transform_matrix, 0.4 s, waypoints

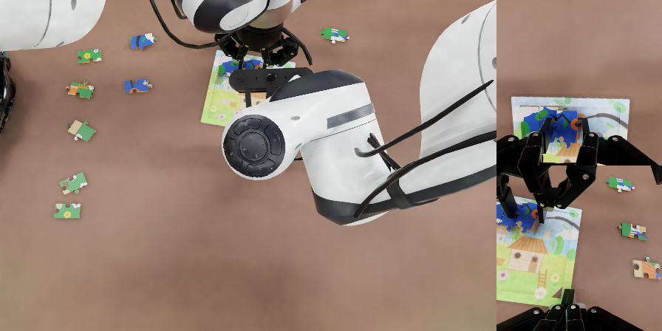R 361 -87 19, 44 -15 -88, -1 -99 16, 0. L 478 -29 24, 0 5 -100, -15 -99 -5, 37. Camera -4 -24 866, 33 0 -94, 3 -100 1
right matrix: 0.897 -0.010 0.442 0.361 0.063 -0.987 -0.150 -0.087 0.438 0.163 -0.884 0.019; gripper: 0.000
left matrix: 0.988 -0.152 0.001 0.478 -0.152 -0.987 0.050 -0.029 -0.007 -0.050 -0.999 0.024; gripper: 0.037

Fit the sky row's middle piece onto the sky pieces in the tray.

left matrix: 0.989 -0.149 0.004 0.479 -0.149 -0.988 0.050 -0.031 -0.004 -0.050 -0.999 0.022; gripper: 0.027
